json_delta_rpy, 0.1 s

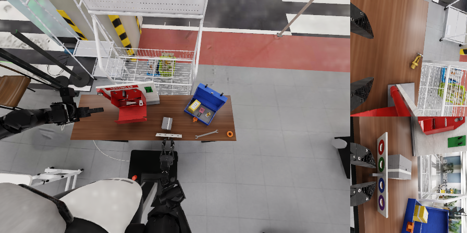R 280 -209 66, 95 -3 -33, -4 -100 0, 29. L 458 272 157, 40 4 -92, 13 -99 1, 77. Camera 240 -253 854, 26 0 -97, 2 -100 0

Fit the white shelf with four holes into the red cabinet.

{"right": {"position": {"x": 2.6, "y": 0.4, "z": -1.0}, "grip": 0.31}, "left": {"grip": 0.78}}
